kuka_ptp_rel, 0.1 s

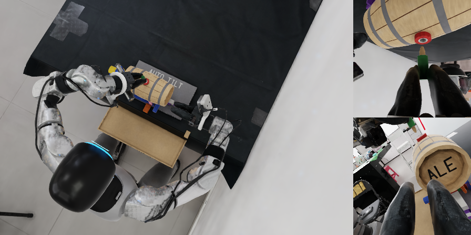R joints -58 -45 50 44 67 19 84, 307 -60 148, -6 100 -6, 83 2 -56, 15. L joints -63 57 -24 -18 56 -63 -54, 319 71 213, 62 -37 -69, 48 88 -5, 11. Camera 101 -177 1220, 16 9 -98, 49 -87 0

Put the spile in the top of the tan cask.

R: GRIP(15.0)
L: PTP_REL {A1 -0.07, A2 -0.12, A3 -0.02, A4 0.06, A5 -0.06, A6 -0.02, A7 -0.13}
L: GRIP(0.0)
